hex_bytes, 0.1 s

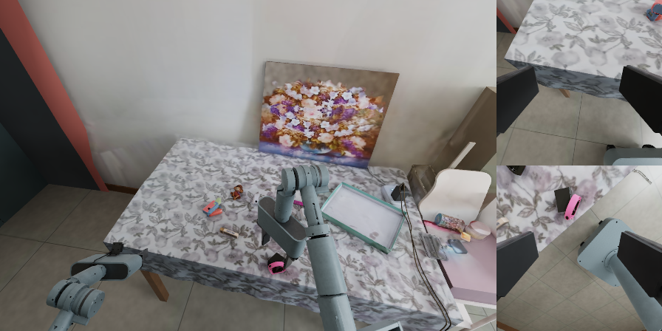R 87 666 363, 0 100 0, 62 0 -79, 88. L -397 760 408, 0 73 69, 100 0 -1, 88. Base. Head 0 41. Camera 869, 0 66 75, 100 0 0

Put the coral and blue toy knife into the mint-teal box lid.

80080080080080080001280080080080080080002F83B81880B800800
